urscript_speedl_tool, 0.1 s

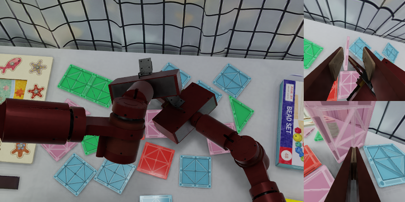R 13 898 423, -64 41 65, 71 0 70, 0. L 4 814 428, 14 78 61, 97 -22 5, 31. Camera 917, 0 91 41, 100 0 0

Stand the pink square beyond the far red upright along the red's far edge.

speedl(in_tool([0.000, 0.000, 0.000, 0.00, 0.00, 0.00]), a=5) # right
rq_move(255) # right
speedl(in_tool([0.006, -0.011, -0.008, 0.00, 0.00, 0.00]), a=5) # left
rq_move(155) # left
